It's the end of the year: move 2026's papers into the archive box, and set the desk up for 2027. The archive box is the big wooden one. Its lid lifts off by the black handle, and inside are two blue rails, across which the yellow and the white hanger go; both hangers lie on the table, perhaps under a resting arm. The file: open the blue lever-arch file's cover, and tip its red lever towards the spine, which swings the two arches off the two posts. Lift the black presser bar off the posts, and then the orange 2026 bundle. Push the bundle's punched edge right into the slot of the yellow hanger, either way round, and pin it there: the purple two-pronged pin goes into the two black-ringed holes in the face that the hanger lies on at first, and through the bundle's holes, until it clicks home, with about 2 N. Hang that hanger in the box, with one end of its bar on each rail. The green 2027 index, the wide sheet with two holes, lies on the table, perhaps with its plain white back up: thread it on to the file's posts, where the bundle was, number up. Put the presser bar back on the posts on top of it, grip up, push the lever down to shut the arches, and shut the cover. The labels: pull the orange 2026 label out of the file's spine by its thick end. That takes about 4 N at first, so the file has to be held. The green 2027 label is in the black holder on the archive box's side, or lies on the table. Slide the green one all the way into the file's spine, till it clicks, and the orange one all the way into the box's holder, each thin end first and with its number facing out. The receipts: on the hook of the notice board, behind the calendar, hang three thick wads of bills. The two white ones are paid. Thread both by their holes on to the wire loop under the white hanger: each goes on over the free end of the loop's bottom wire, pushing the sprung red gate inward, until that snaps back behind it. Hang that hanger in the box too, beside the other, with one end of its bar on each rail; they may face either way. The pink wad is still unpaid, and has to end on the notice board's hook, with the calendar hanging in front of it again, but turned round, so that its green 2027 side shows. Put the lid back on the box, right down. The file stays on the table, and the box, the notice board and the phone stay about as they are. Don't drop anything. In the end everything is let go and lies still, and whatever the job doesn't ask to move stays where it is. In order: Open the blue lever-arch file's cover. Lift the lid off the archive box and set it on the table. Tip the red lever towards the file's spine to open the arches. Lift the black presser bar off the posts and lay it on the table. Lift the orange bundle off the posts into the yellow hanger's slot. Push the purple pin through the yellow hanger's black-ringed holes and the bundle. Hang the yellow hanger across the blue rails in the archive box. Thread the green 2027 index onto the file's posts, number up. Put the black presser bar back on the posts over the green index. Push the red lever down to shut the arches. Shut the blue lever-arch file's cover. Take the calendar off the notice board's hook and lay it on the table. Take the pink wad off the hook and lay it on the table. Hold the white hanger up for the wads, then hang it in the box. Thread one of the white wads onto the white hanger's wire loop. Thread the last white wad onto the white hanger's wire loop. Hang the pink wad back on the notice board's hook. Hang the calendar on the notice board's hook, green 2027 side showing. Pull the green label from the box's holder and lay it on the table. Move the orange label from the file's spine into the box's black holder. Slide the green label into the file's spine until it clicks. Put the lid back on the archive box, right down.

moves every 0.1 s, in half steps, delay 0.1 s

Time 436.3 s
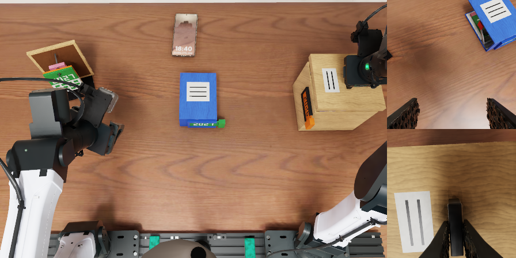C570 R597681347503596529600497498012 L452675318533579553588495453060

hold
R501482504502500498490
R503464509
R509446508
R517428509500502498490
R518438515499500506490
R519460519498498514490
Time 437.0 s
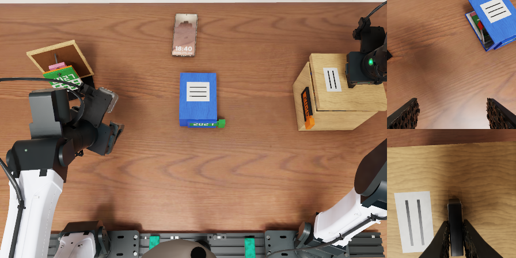C570 R596676346501597524600499498012 L452675318533579553588495453060

R517484519495500517490
R517492517492502521490
R510494512498500514490
R505496509505500509490
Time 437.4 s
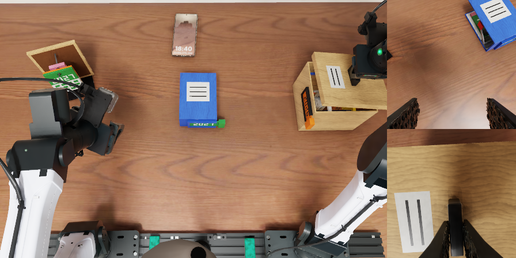C570 R598678347493599515600507496012 L452675318533579553588495453060

R497480506508496499490
R493470503509494495490
R496478501509494493490
R500486500509496493490
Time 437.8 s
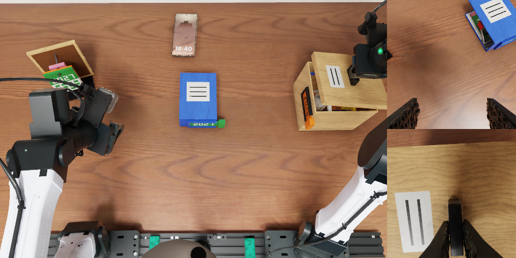C570 R599679348492599515600509496012 L452675318533579553588495453060

R498484498507496493490
R497482495505496495490
R497488495505496495490
R495492495505494495490
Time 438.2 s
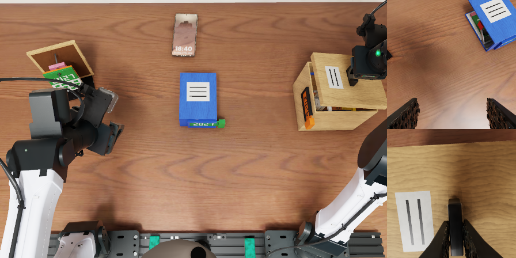C570 R599681349493598516600508496012 L452675318533579553588495453060

R495496495503494494490
R495496495501496494490
R495496495501496496490
R495496493
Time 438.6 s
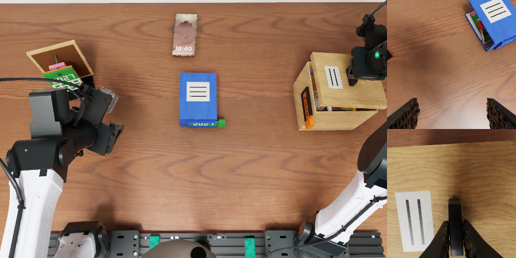C570 R599681349493598518600507497012 L452675318533579553588495453060

R495494493
R495496493
R495496493
R495496493
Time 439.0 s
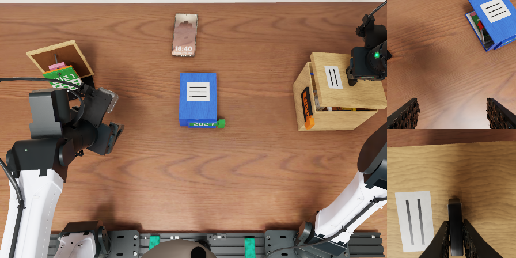C570 R599681349494598519600507497012 L452675318533579553588495453060

R497494493
R497496495
R499496496
R500496498
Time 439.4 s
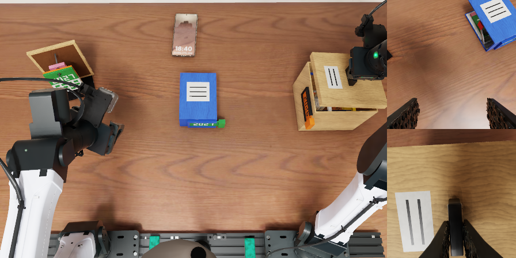C570 R598681349495598519600506498012 L452675318533579553588495453060

hold
hold
hold
hold
hold
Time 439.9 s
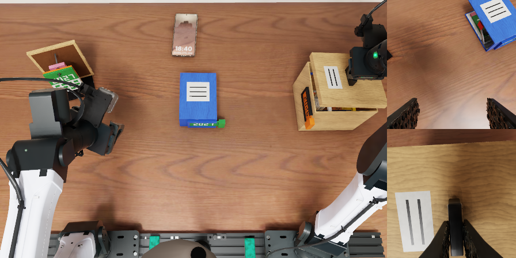C570 R598680349495598519600505499012 L452675318533579553588495453060

R493496493502502500490
R488494488504502499490
R486494488506504499490
R487496490506504499490
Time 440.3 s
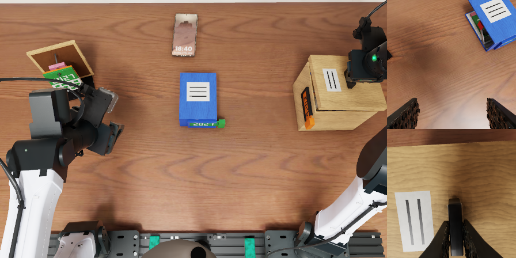C570 R597680346495598518600505499012 L452675318533579553588495453060

R491500494506504501490
R491500494506504501490
R489496492506504501490
R493492495506504501490
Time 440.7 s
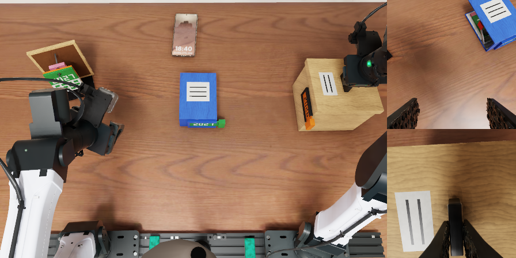C570 R595682345496598520600504501012 L452675318533579553588495453060

R496490499506504503490
R500490502506506503490
R499490504506506503490
R499490504504506503490
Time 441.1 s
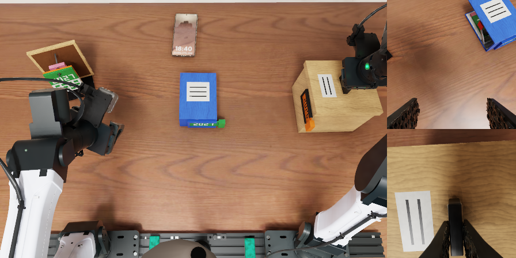C570 R594682344497598521600503501012 L452675318533579553588495453060

R499488504504506503490
R501488504504504503490
R501488504504504503490
R499488504504504503490
R499490504504504503490
R501490504504504503490
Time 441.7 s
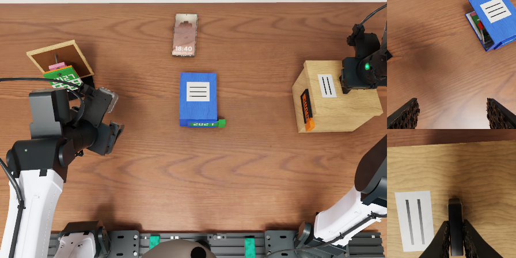C570 R594682344497598521600503501012 L452675318533579553588495453060

R501490504
R501490506
R499492506
R499492508
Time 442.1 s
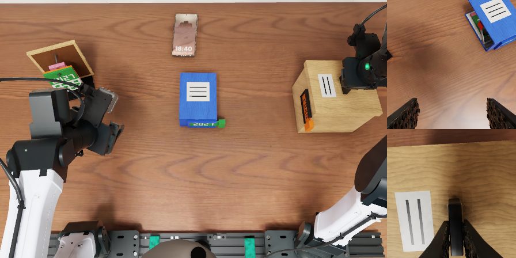C570 R594682344496598520600504499012 L452675318533579553588495453060

R499494508
R499494506
R497498504
R497500504
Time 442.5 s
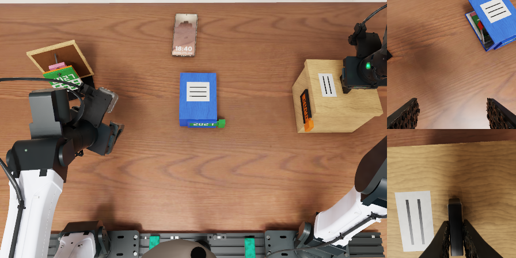C570 R594681344496598521600504499012 L452675318533579553588495453060

hold
R502506500503500496490
R506510499505500493490
R504518499506500491490
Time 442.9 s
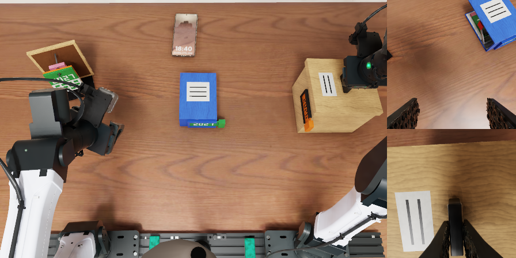C570 R594680345496597523600504499012 L452675318533579553588495453060

R500532488502500490490
R498542488500500490490
R496540485497500491490
R498540486493500493490
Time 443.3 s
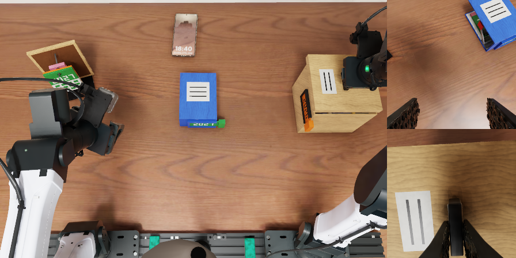C570 R594680346500595531600501499012 L452675318533579553588495453060

R498544486490500496490
R498544486488500496490
R498544486488498496490
R498544486488498498490
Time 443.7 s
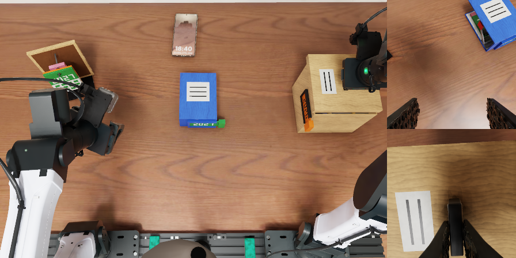C570 R594680346501594533600500499012 L452675318533579553588495453060

R498544486488498498490
R498544486486498498490
R498544486486498498490
R498542488486498498490
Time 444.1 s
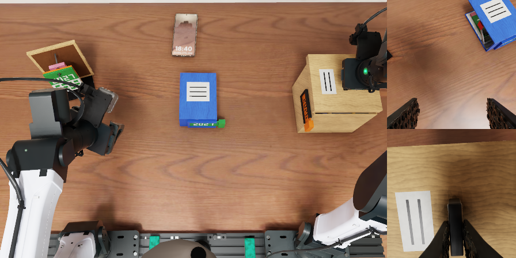C570 R594680346501594533600499499012 L452675318533579553588495453060

R498542488488498498490
R500500500500500500490
hold
hold
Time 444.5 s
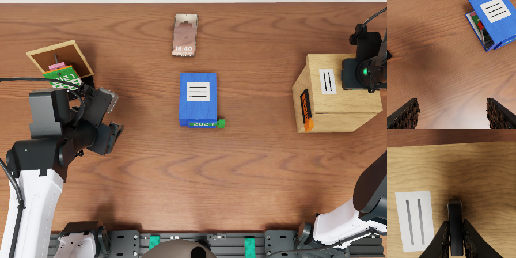C570 R594680346501594534600499499012 L452675318533579553588495453060

hold
R501482504502500498490
R502464511
R509444510
R518428515502502498490
R535466524490502509490
R549506532479502517490
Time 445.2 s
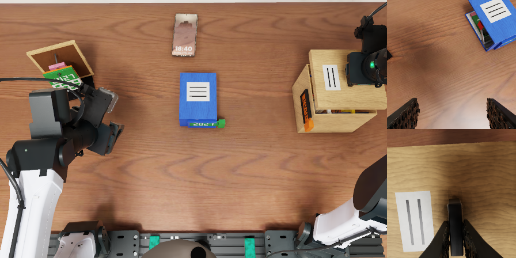C570 R594671345500595532600500499012 L452675318533579553588495453060

R548530530481502515490
R530536515489500508490
R512522504495498503490
R501502504502496498490
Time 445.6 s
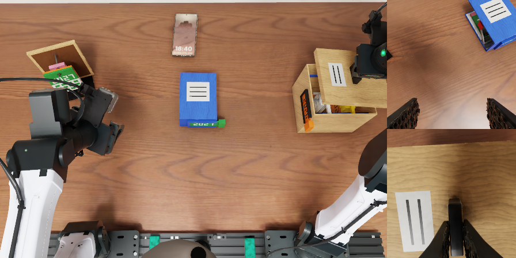C570 R599676348493598521600508496012 L452675318533579553588495453060

R495494505503494494490
R499502504503494492490
R502510500501494492490
R503510496499496492490
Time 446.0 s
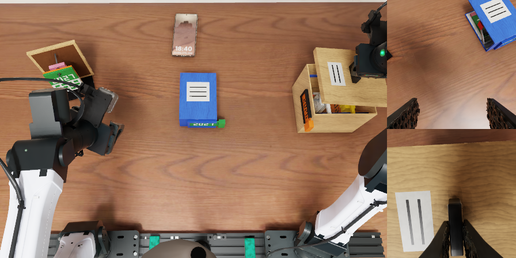C570 R598677348493597522600508497012 L452675318533579553588495453060

R503506496501496492490
R502504498501496492490
R503506496501496492490
R502504498501496492490
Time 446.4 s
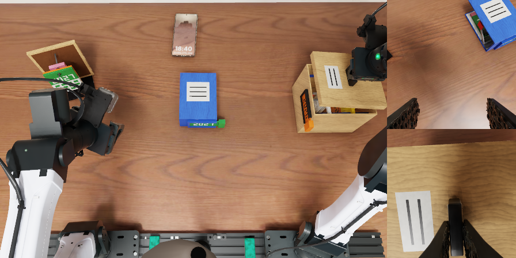C570 R598680348492597521600508497012 L452675318533579553588495453060

R503500496501496492490
R505496497501496492490
R505496497501498494490
R505496497501498494490
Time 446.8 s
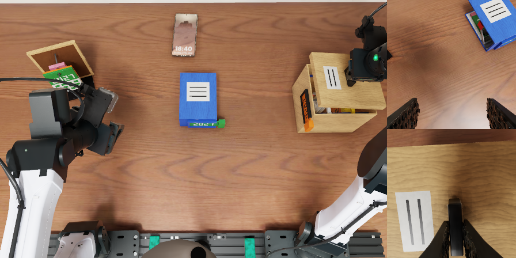C570 R598681348493597521600507498012 L452675318533579553588495453060

R505496497501498494490
R505496497501498494490
R504496499501498494490
R504496499
R502496500
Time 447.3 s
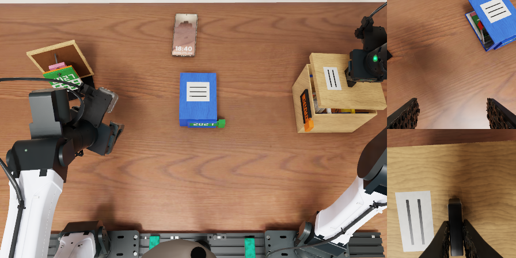C570 R598681348494597521600506498012 L452675318533579553588495453060

R502496500
hold
hold
hold
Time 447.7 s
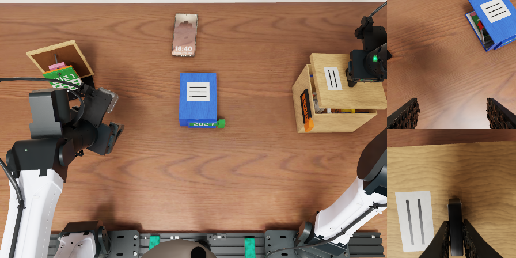C570 R598681348496598522600505499012 L452675318533578553588495453060

R493492493
R486490488504502501490
R482488485
R487490490
R489498492
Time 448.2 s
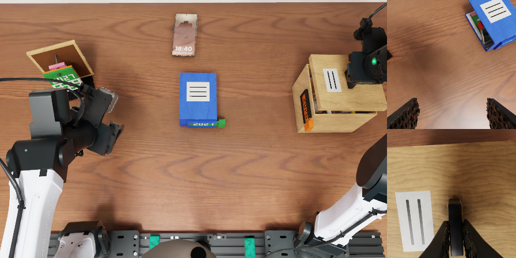C570 R597679346496597523600504500012 L452675318533578553588495453060

R487508490
R486512489
R486510489498502502490
R487506490
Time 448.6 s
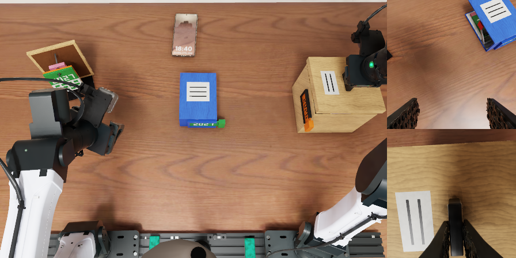C570 R595680344496597523600504500012 L452675318533578553588495453060

R493504495
R496502497
R496502499
R496504499
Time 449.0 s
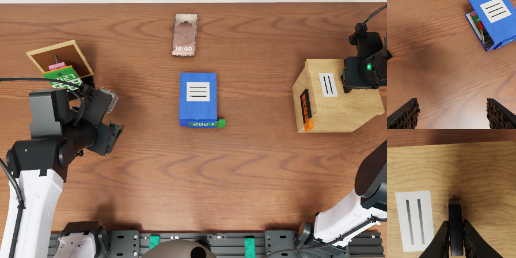C570 R594680344497597523600503501012 L452675318533578553588495453060

R496504499
R496502499
hold
hold
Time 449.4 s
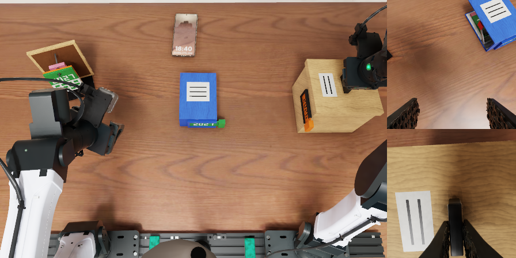C570 R594680344497597523600503499012 L452675318533578553588495453060

R498506500
R498512500504500499490
R498518500507500495490
R498516498507500493490
